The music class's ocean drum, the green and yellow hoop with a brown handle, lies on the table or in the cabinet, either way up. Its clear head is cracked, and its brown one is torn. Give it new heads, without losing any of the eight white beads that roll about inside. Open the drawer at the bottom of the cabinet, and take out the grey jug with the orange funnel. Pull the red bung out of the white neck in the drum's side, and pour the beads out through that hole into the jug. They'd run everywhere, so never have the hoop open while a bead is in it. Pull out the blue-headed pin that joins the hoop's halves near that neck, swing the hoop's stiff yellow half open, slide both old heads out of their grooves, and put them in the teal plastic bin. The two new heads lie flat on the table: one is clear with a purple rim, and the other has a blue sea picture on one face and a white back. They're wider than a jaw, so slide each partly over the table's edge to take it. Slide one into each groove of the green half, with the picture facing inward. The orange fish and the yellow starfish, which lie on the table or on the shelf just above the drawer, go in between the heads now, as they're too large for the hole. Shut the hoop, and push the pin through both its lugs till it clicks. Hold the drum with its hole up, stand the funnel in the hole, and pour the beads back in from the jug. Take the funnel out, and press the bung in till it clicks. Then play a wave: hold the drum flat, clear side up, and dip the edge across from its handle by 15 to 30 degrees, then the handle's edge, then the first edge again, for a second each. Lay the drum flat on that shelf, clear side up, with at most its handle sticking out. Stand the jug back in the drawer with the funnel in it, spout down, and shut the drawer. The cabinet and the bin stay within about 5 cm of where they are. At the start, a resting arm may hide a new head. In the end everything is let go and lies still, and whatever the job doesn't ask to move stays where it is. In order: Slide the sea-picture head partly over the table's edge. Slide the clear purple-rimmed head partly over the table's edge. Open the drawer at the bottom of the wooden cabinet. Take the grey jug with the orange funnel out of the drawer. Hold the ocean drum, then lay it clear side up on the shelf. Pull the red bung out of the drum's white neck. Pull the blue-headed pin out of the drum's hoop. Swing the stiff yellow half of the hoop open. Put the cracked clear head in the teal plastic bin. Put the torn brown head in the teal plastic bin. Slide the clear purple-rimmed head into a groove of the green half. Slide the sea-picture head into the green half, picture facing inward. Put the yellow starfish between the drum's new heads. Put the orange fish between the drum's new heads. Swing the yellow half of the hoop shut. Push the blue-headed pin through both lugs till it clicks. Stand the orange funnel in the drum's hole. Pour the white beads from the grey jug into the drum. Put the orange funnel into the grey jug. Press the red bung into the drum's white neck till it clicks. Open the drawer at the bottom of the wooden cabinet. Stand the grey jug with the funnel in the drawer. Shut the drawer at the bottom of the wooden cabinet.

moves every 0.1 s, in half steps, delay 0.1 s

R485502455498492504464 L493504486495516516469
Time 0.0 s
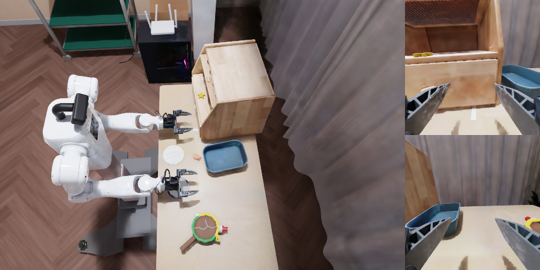C561 R500830357599508510510505401086e356811341 L491832449599509509508506401087e348810443

R468504410495482508464 L486510473492532532469
R462506379489480509477 L482500475492538534482
R461504383489480509495 L482498473490538531500
R463506383491482509500 L484498471492536532500
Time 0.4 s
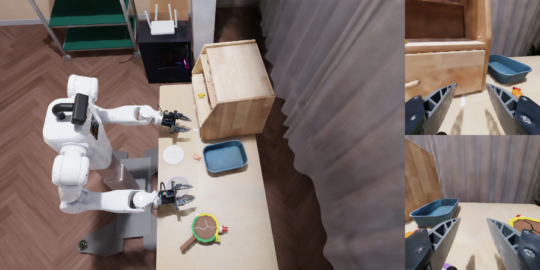C561 R493831338596515525525503403051e353807327 L486835442592534481481496402057e349809452

R465510384491482509500 L484500469494536536500
R471518384491480509500 L485504457500532538500
R475520382491480509500 L485508445506528538500
R481526383491480511500 L485516417513524541500
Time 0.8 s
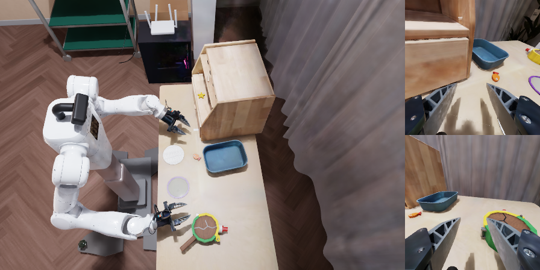C561 R486833316589522540540501409051e354801310 L482837434572558461462486409057e359808465

R485532385491480511500 L488522405523518542500
R495534387491480509500 L489524395532512538500
R499536390491478511500 L471554394547508551500e721386618
R501538392491478511500 L453576383560510564500e755380552
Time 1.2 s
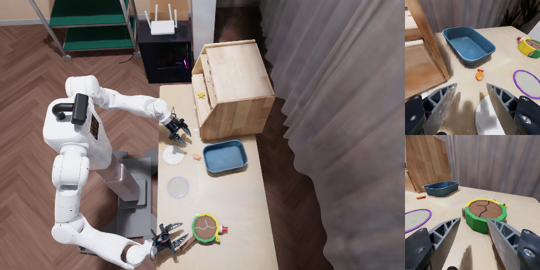C561 R484840295579532553556500417051e365795297 L485835415560569459457485411057e379804474

R501540394491480511500 L441594386575510575500e772380481
R502524436495490508500 L440590432572508565500e720398470
R506506474 L446576474567508550500e666414473
L459556509556508534500e611434481
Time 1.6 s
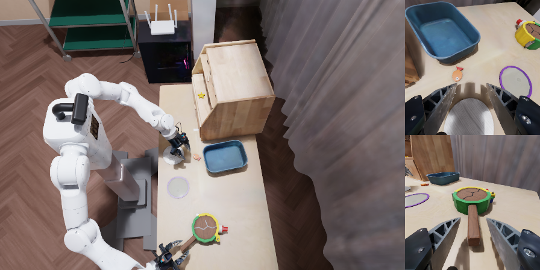C561 R484845282572537559563500423051e378790290 L480842398538588472457490410057e402795476

L479532521535506516500e561460490
L497510510512502503500
L498504502
hold
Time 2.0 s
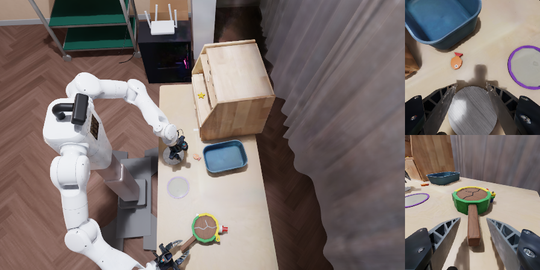C561 R484845282572537559563500423051e379790290 L478846401531594485456500410057e412789474

hold
hold
L498518500
L496536500
L492542499e505488510
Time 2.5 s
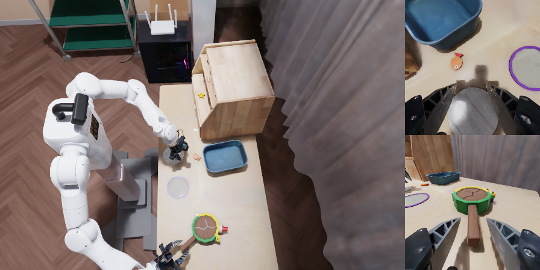C561 R484845282572537559563500423051e379790290 L478849401532594485456501410057e412789474

L494536500e513478513
L500528506
L498526504
L500514502e508488506
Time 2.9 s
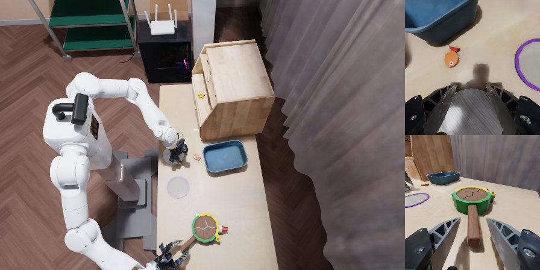C561 R484845282572537559563500423051e379790290 L477855401532594485456501410057e414787475

L498506500e508486506
hold
hold
hold
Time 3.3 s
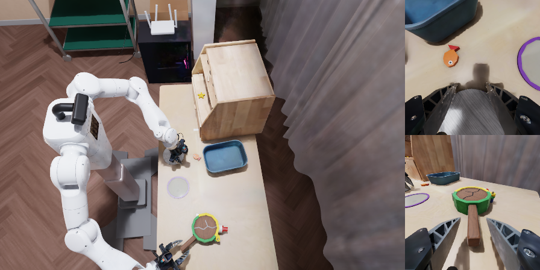C561 R484845282572537559563500423051e379790290 L477856401531594485456501410057e414786475

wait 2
L500502500
L500506500
L500506500e515478509
L498508500e519472509
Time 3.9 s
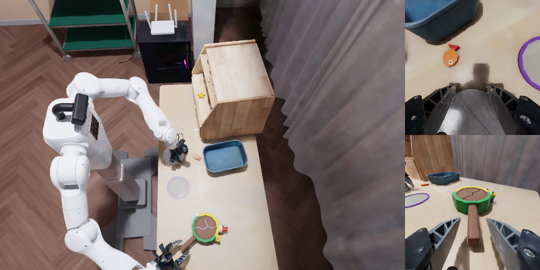C561 R484845282572537559563500423051e379790290 L477857401531594485456500410057e415786475

L500508504
L496510502
L500506500
L500508500e514480505
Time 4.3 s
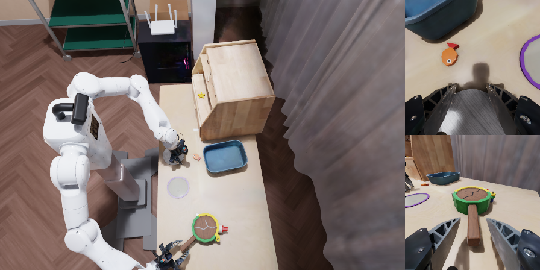C561 R484845282572537559563500423051e379790290 L477858401531594485456500410057e417782476

L500510500e516476505
L500500500500500500500
L500500500
hold
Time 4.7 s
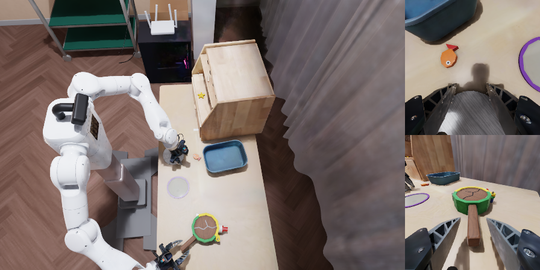C561 R484845282572537559563500423051e379790290 L477858400532594484456500410057e419780477

hold
L498502502
L496504504
L483504509
L473504514
L465504520e492484528
L462504524e490482531
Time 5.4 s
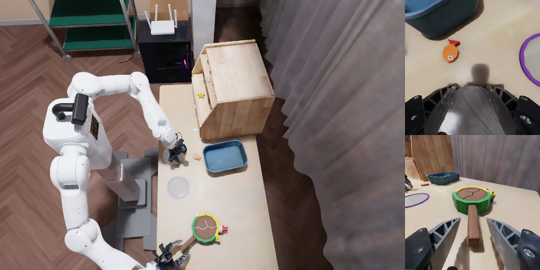C561 R484845282572537559563500423051e379790290 L474858403532593484457500410057e417779480

L460504526
L460504526
L460504526
L462504526
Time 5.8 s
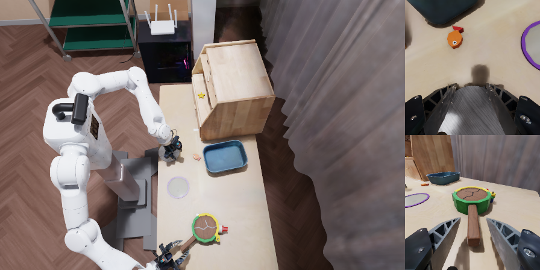C561 R484845282572537559563500423051e379790290 L467858408532593484457500410057e413776486

L460504528
L460504528
L458504525
L458504523
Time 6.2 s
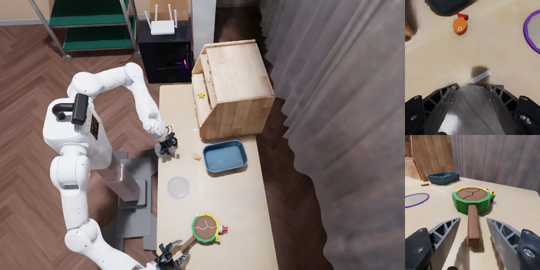C561 R484845282572537559563500423051e379790290 L461858414533593484457500410057e409775492

L469504516
L481502509
L497488492
L507476478
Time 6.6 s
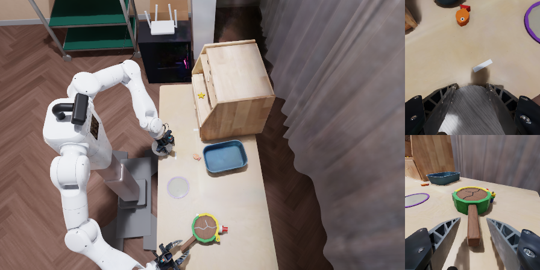C561 R484845282572537559563500423051e379790290 L457857416531594485457500410057e408774492

L528472436500506498500
L540478404500506498500
L543482395498506500500
L546484401500504498500
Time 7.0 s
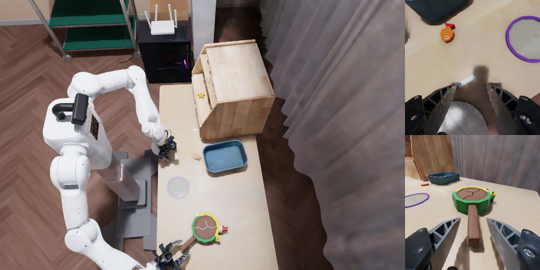C561 R484845282572537559563500423051e379790290 L462853402531594484454500411057e415777484

L547484399502504498500
L545486397500506500500
L547486399
L544486401500504500500
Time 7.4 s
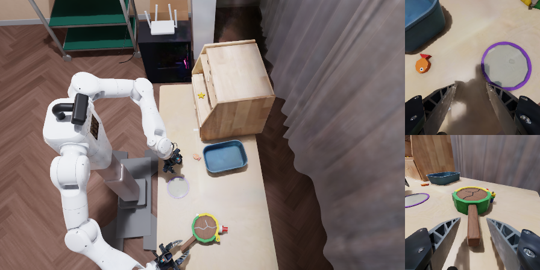C561 R484845282572537559563500423051e379790290 L472850378530594482450500413057e426778462

L544484401
L546484401500504498500
L545486399
L544488401502504500500e514460383
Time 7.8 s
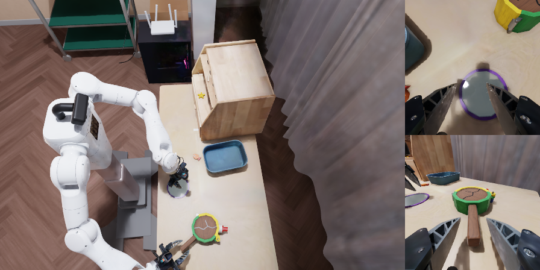C561 R484845282572537559563500423051e379790290 L481847357530593481447500415057e431776442

L528492446e508468430
L514498493
L503506508
hold
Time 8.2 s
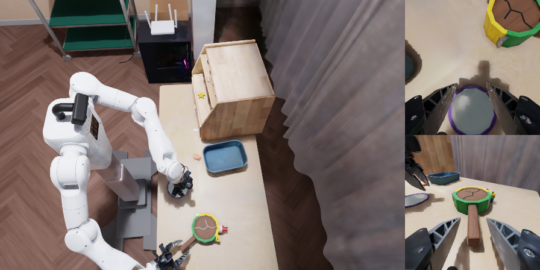C561 R484845282572537559563500423051e379790290 L484846350530594482446501416057e433772431

hold
L500522500
L500544500
L498550502
L498542502
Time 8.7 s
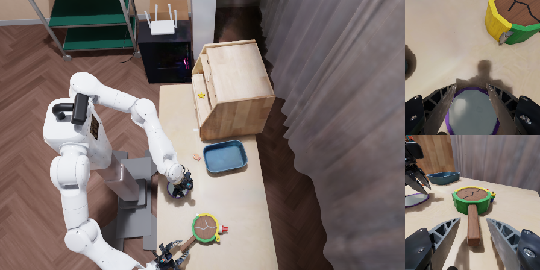C561 R484845282572537559563500423051e379790290 L484853350530594482446501416057e432773430

L500528500
L500518500e502492494
L500512500e504490496
L502510502
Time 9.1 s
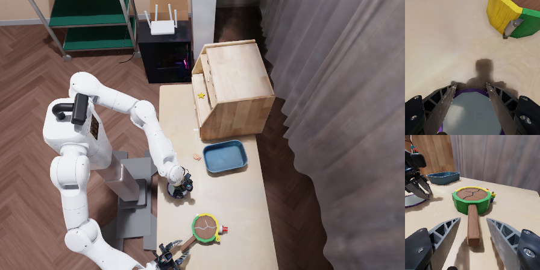C561 R484845282572537559563500423051e379790290 L484857350530594482446501416057e431774429

L494508502
L492504503
L479504513
L471504522
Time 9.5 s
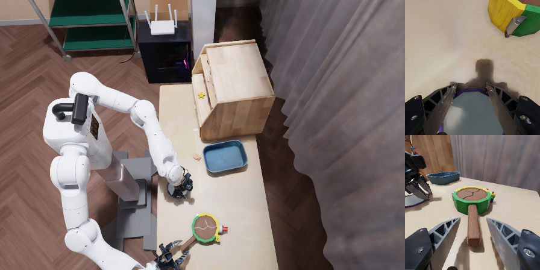C561 R484845282572537559563500423051e379790290 L483858351530594482446501416057e431774431

L464504530
L462504534
L462504536e503500550
L462504536e501500548
